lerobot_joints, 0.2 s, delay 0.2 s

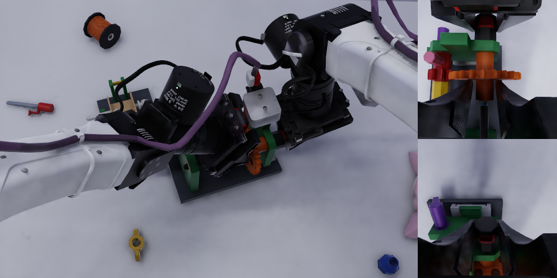R joints 24 113 90 -69 15 96, 341 -162 88, 8 -25 -97, -95 -32 0, 28. L joints -45 108 65 7 22 15, 313 -77 93, 27 -79 -54, -95 -32 0, 29. Camera 3 12 706, 47 -5 -88, -1 -100 5
{"right_j1.pos": 23.8, "right_j2.pos": 113.0, "right_j3.pos": 90.3, "right_j4.pos": -69.0, "right_j5.pos": 14.7, "right_j6.pos": 95.7, "right_grip.pos": 31, "left_j1.pos": -44.7, "left_j2.pos": 107.8, "left_j3.pos": 64.9, "left_j4.pos": 7.1, "left_j5.pos": 22.2, "left_j6.pos": 15.3, "left_grip.pos": 33}

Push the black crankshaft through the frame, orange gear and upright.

{"right_j1.pos": 24.4, "right_j2.pos": 113.0, "right_j3.pos": 90.2, "right_j4.pos": -68.9, "right_j5.pos": 14.0, "right_j6.pos": 95.9, "right_grip.pos": 46, "left_j1.pos": -44.7, "left_j2.pos": 107.9, "left_j3.pos": 65.1, "left_j4.pos": 7.1, "left_j5.pos": 22.1, "left_j6.pos": 15.3, "left_grip.pos": 33}
